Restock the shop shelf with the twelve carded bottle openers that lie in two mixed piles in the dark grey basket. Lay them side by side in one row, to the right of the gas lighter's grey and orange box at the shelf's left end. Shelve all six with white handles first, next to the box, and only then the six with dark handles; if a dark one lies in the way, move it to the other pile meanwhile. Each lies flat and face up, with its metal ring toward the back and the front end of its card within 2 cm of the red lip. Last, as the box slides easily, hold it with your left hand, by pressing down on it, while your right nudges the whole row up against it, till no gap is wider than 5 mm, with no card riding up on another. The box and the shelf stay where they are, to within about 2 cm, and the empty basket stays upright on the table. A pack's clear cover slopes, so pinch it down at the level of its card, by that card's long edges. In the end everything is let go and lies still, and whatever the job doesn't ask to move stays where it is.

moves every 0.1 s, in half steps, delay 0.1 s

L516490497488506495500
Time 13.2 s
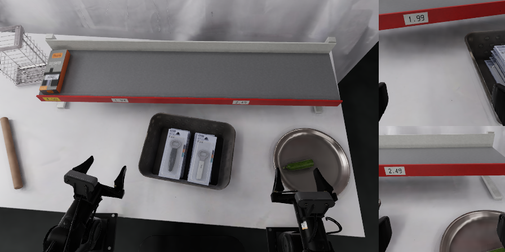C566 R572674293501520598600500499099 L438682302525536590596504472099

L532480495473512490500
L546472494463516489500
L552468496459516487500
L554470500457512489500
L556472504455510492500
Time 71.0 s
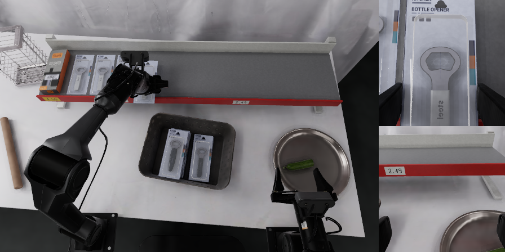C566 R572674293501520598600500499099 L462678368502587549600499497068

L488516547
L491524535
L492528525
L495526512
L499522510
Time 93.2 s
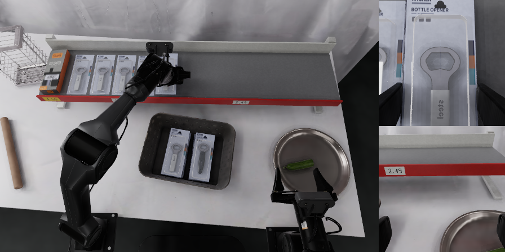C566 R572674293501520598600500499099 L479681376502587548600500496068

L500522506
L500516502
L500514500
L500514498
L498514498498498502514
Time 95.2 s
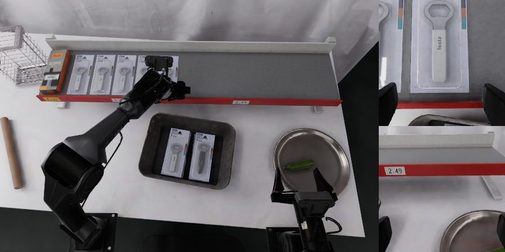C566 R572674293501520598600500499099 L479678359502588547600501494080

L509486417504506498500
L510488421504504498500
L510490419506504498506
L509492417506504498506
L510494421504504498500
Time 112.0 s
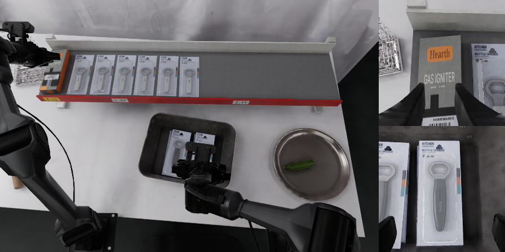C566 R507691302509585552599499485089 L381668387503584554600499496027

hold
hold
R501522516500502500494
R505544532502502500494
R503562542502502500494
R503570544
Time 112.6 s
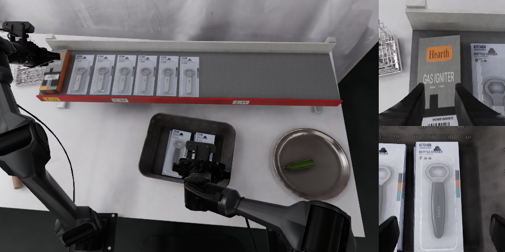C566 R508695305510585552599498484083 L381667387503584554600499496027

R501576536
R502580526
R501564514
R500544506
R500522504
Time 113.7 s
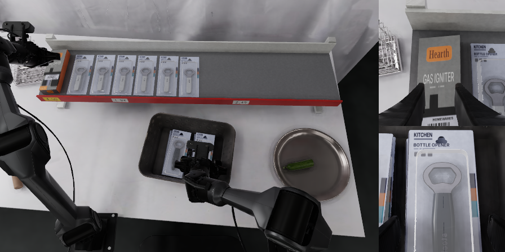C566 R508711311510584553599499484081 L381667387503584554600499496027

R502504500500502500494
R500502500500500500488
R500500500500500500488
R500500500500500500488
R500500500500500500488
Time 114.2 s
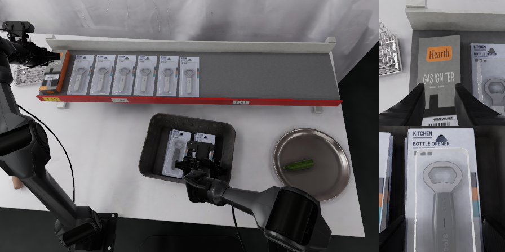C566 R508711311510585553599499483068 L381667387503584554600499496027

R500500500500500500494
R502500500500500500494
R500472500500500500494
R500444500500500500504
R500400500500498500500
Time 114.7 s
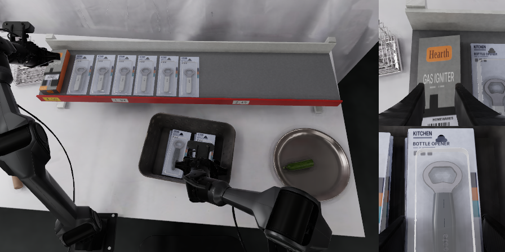C566 R509710311510585552599499484068 L381667387503584554600499496027

R498368502
R498352506504496502500
R500350506504494500500
R508356523504494500500
R515362539504494500500
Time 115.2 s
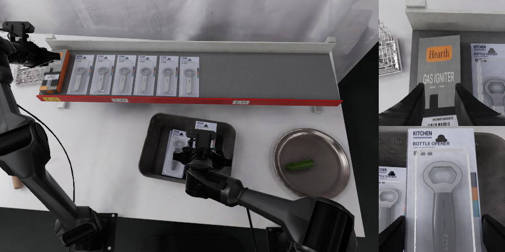C566 R508686312509583554599498487068 L381667387503584554600499496027

R525396558502494502500
R527428566500494502500
R528450572500494502500
R514466549
R512482551498494502500
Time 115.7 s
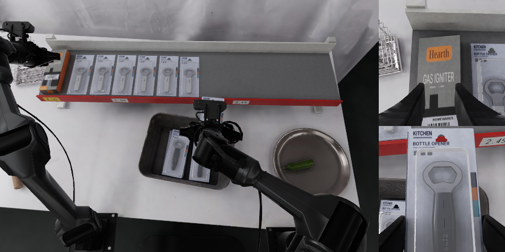C566 R514669325508583555599498489068 L381667387503584554600499496027

R513492563498494502500
R516496579498492504500
R507492560500492504500
R501494562500492506500
R500498570500492506500
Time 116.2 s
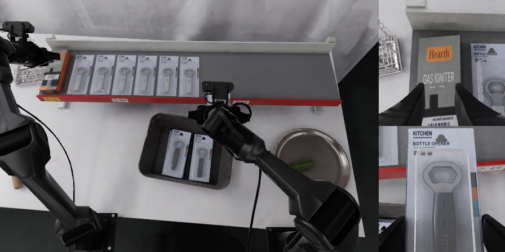C566 R520670337508585553600496491068 L381667387503584554600499496027

R502500580500492506500
R499498562502494506500
R492498553504494506500
R488498547504494506500
R486496547504494506500
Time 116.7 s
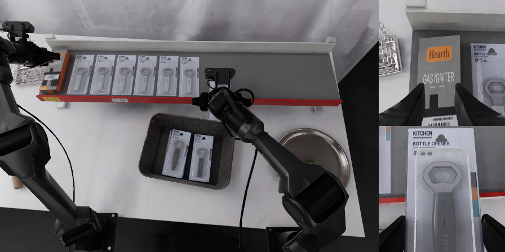C566 R522674349507586551600496494068 L381667387503584554600499496027

R487496541504496506500
R487492535505496508500
R486490529507498507500
R488488527507498507500
R488488525506498506500
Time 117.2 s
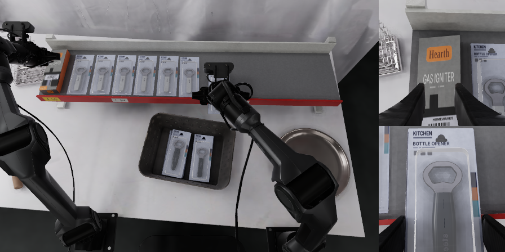C566 R522677355506586551600496495068 L381667387503584554600499496027

R488486525506496506500
R488486525504496506500
R488484521504496506500
R487482515504498506500
R489482509504498506500
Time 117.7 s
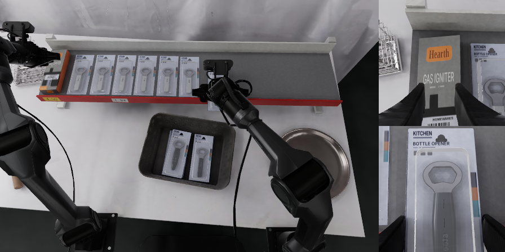C566 R521678358505586551600496495068 L381667387503584554600499496027

R489482507504498506500
R490482505504498506500
R491482507504498506500
R490484505504500506500
R492486505504500504500
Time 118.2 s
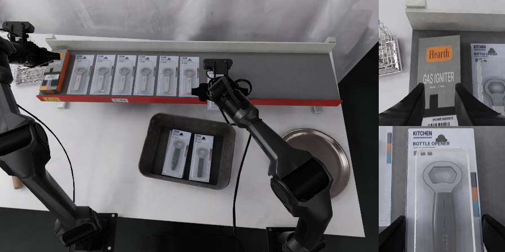C566 R521677359504586551600498496068 L381667387503584554600499496027

R496490502
R498494502
R498496500
R498496500
hold
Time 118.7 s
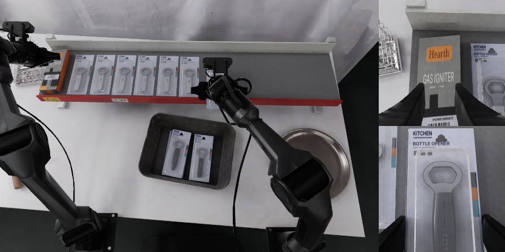C566 R520676360503585552600499496068 L381667387503584554600499496027

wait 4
R494508527
R486518555
R489528563500498498500
R495538559
R498538552494500496500
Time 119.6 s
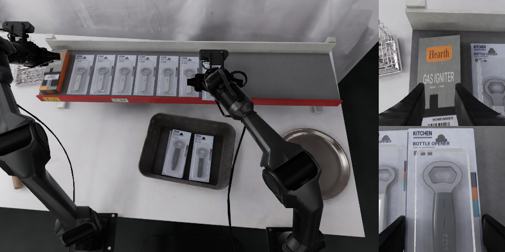C566 R517676368501583555600501496068 L381667387503584554600499496027

R499538542494500496500
R502538530
R505540518496500496500
R507538509
R506530506
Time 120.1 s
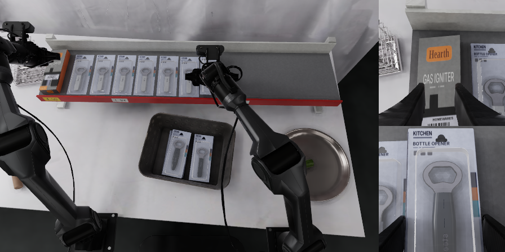C566 R515681376502584555600500497068 L381667387503584554600499496027

R506526504
R508526501
R510526501496502496500
R510524499496502496514
R510524499496502496508
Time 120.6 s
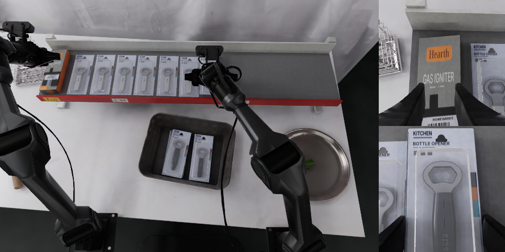C566 R515682376501584555600501497070 L381667387503584554600499496027

R510522499496502496500
R510522499496500496500
R510520499
R508516499
R504512500
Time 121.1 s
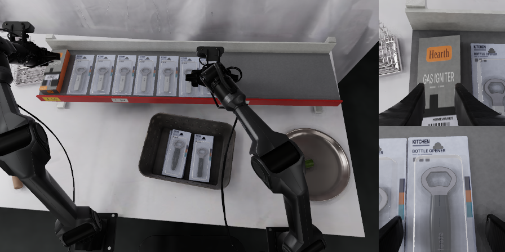C566 R516683376502584554600500497076 L381667387503584554600499496027

R499486492
R495464484
R489456457
R480456431498502500500
R474458420
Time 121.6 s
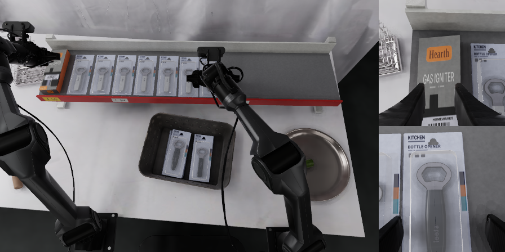C566 R517682373504585553600498496076 L381667387503584554600499496027

R467468416498504504504
R467476414498506504500
R467480416498506502500
R467482418500506502500
R465484416500506502500
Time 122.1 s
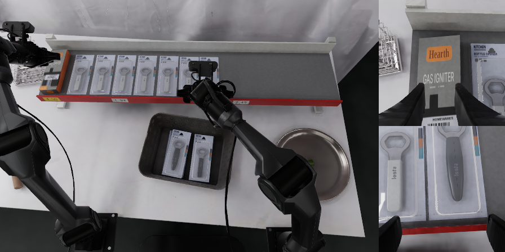C566 R510678358504586551600499494079 L381667387503584554600499496027

R465486418502508502500
R465486418502508502506
R463488419504508502506
R466488420504508502500
R466494420508508501500
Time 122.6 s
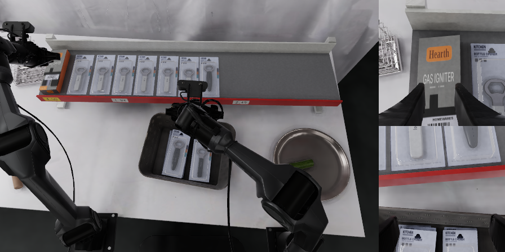C566 R502678340505585552600500490084 L381667387503584554600499496027

R466498420510508501500
R468500424510508501500
R468506426510508501500
R468514426512508499500
R472516430512510499500
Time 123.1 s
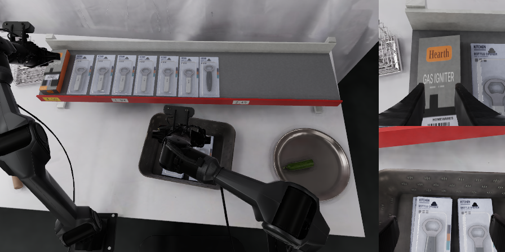C566 R493680324506582557599501488084 L381667387503584554600499496027

R477522438506510500500
R482528445498508500500
R486530455494506500500
R491526463494506498500
R496518472494506498500
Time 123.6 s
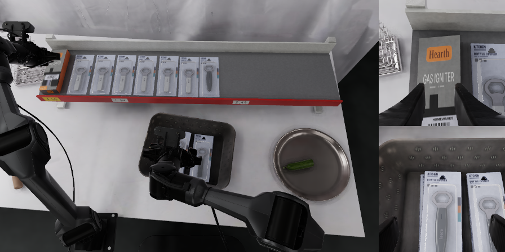C566 R487685313507580559599503485084 L381667387503584554600499496027

R498516474490506501500
R498514478486506501500
R498514478486504501500
R497512482486504501500
R497508484486504503500
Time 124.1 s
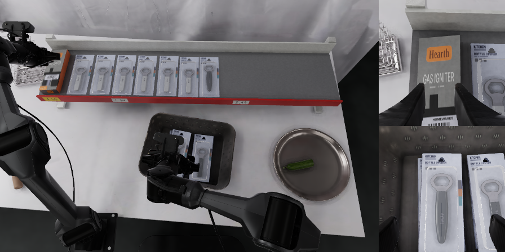C566 R486690309508584554598502482084 L381667387503584554600499496027

R495508486486504503500
R495506486488502503500
R495502490492502501500
R496496494
R498494498
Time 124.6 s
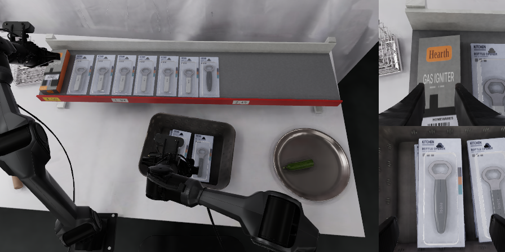C566 R485692307508588548598502481084 L381667387503584554600499496027

R500492498
R500492498
R500492498
R502494498
hold
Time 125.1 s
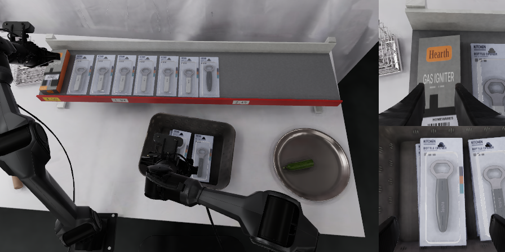C566 R485692307508588547598502480084 L381667387503584554600499496027

hold
hold
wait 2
R501520512
R500542524498500498500
R501562532498500496500
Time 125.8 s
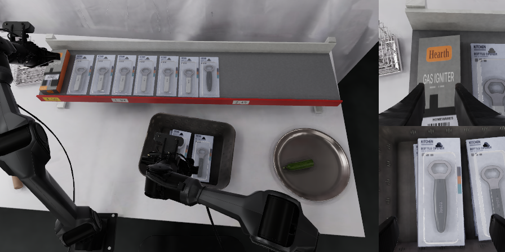C566 R486692307509588546598501479084 L381667387503584554600499496027

R501572534498498494500
R500578528
R502584524
R503568516
R503550508
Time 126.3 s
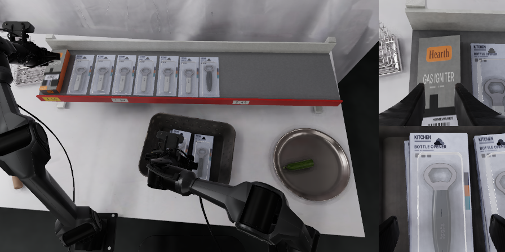C566 R486706313511589545598498479084 L381667387503584554600499496027

R500528502
R502516500
R502510500
R502508500
R502510500
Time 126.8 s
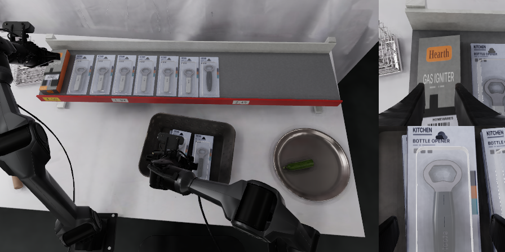C566 R486710314510589545598499480084 L381667387503584554600499496027

R502510500
R502508500500500500494
R502504500500500500494
R502502500500500500488
R500500500500500500488
R500500500500500500488
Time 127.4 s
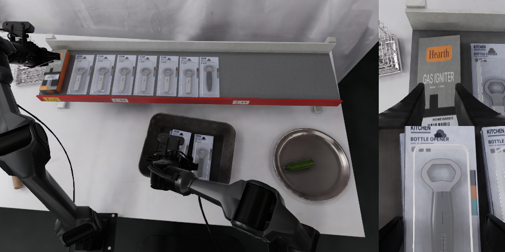C566 R486711314511589545598499480072 L381667387503584554600499496027

R500500500500500500488
R500500500500500500488
R500500500500500500494
R500500500500500500494
R498472498502500500494
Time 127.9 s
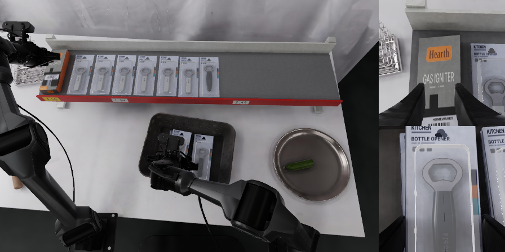C566 R486711314511589545598499480068 L381667387503584554600499496027

R496446496504498500504
R496404498512498503500
R494368500519496507500
R496350502523494508500
R502348506523492508500
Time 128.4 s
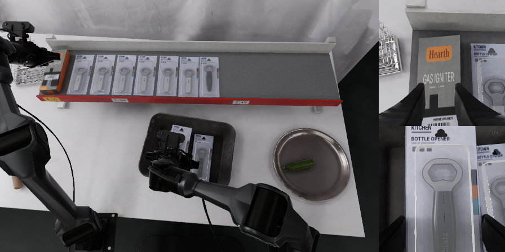C566 R486699314509586550598501480068 L381667387503584554600499496027

R526358520526492504500
R545366533532494499500
R561398541528496496500
R574430546519496492500
R578454546513496491500
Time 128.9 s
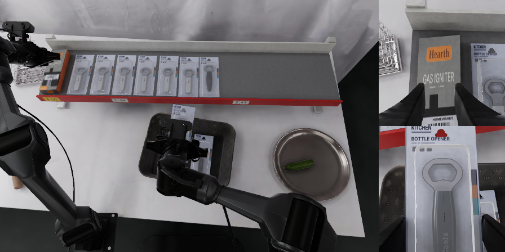C566 R492674319504576565599507486068 L381667387503584554600499496027

R576470546503494492500
R572480544498492494500
R572486546494492496500
R574494542486492499500
R571498540480492500500
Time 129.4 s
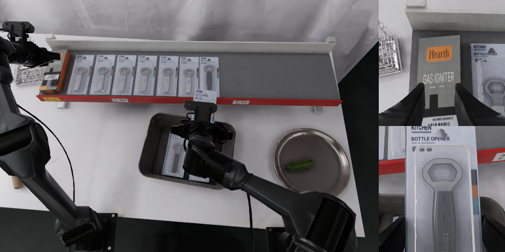C566 R509670329508575565599500488068 L381667387503584554600499496027

R569498539478492500500
R542496525486492501500
R536490529488492505500
R541488539489492507500
R554488550485492507500
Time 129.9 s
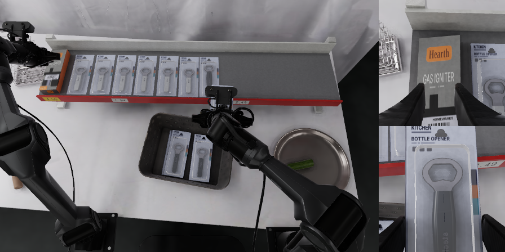C566 R523672336508584554599497490068 L381667387503584554600499496027

R555496558488492505500
R549506562490492505500
R541510559494492504500
R524502546498492504500
R509502543500494504500
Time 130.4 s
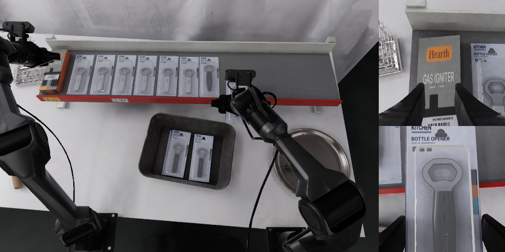C566 R536675346506589545600497493068 L381667387503584554600499496027

R499502542502494506500
R497502542504496506500
R497500538504496506500
R495496533504496506500
R494494529504498506500
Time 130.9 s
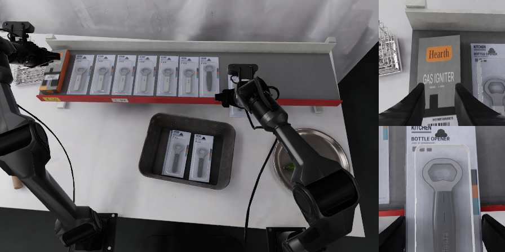C566 R538679353505590544600497495068 L381667387503584554600499496027

R494492527504498504500
R494492527504498504500
R494492527504498504500
R496492522504498506500
R493490517504498506500
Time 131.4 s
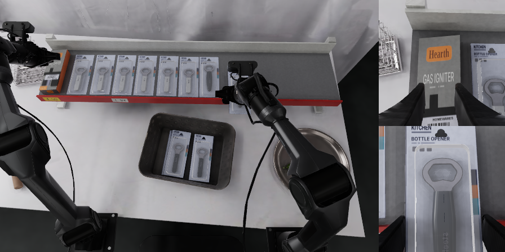C566 R539681356504590543600497496068 L381667387503584554600499496027

R493486513506498506500
R491484513506498504500
R491484511506498504500
R491484511504498504500
R493484511504498504500
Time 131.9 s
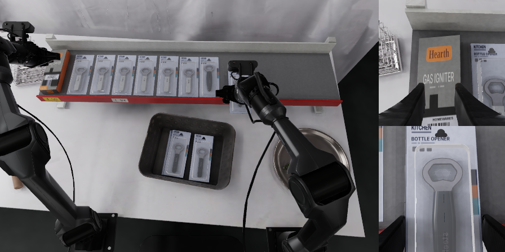C566 R539681357504590544600498496068 L381667387503584554600499496027

R493488509
R496494504
R498496502
hold
hold
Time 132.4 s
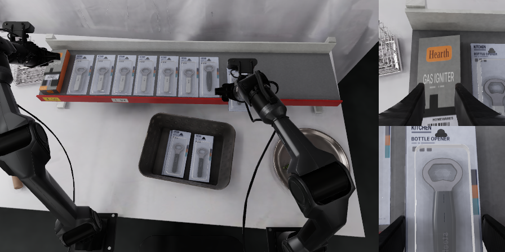C566 R538679358502589545600499497068 L381667387503584554600499496027

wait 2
R494498529
R489498559
R489500559
R492512551
R494520545
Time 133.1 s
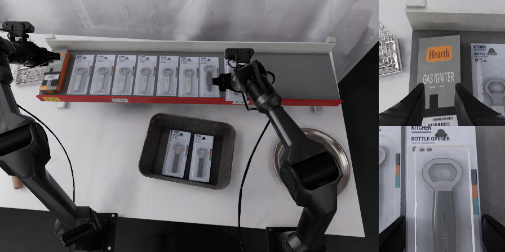C566 R536678368501588547600500497068 L381667387503584554600499496027

R495526535
R498530524
R501530512
R500528506
R502520502
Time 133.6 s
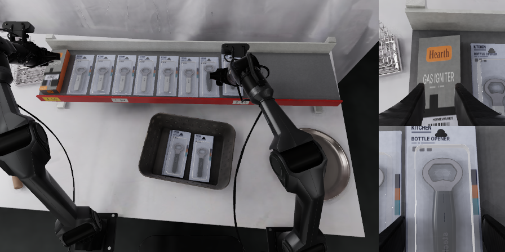C566 R534683375502589546600499497068 L381667387503584554600499496027

R500512500
R500506500
R502506498
R502506496500502500514
R502506496500502500508
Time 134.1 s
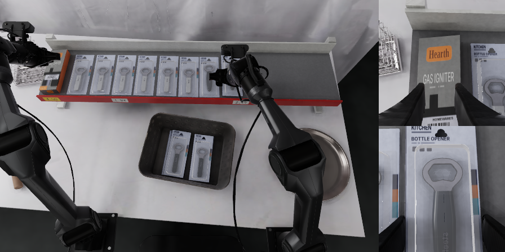C566 R534685375502589546600500497070 L381667387503584554600499496027

R502506496
R502504496
R504504496
R504504496
R502504496
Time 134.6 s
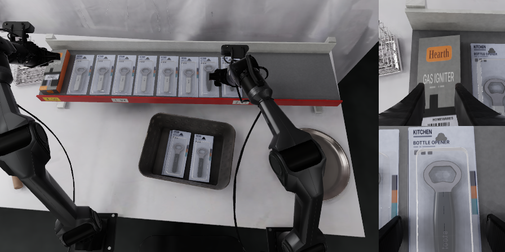C566 R534685375501589546600500497076 L381667387503584554600499496027

R499482490
R495460484
R489456457
R481456437
R478464422
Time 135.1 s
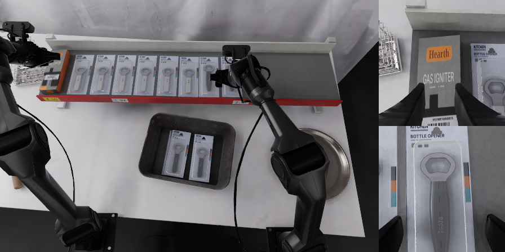C566 R535681371503590545600499496076 L381667387503584554600498496027

R482478445
R478486448502502502505
R473488440502502502505
R468488426
R472488448
